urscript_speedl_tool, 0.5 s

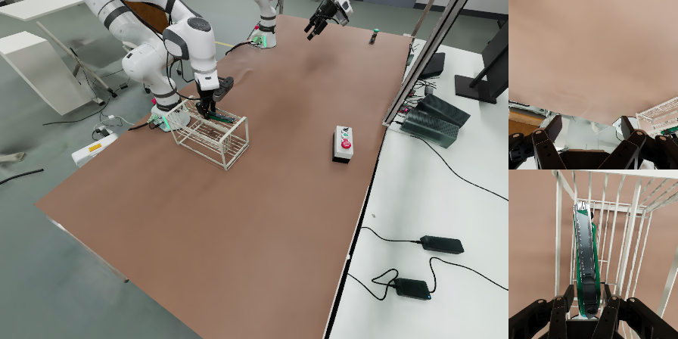R -204 593 746, -9 99 4, -42 0 -91, 51. L 259 456 1180, -62 79 -1, 2 0 -100, 88. Camera 757, -1 80 59, 100 1 0

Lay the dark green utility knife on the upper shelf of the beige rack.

speedl(in_tool([-0.013, 0.001, -0.129, 0.00, -0.01, -0.01]), a=5) # right
rq_move(0) # right
speedl(in_tool([0.000, 0.000, 0.000, 0.00, 0.00, 0.00]), a=5) # left
rq_move(1) # left
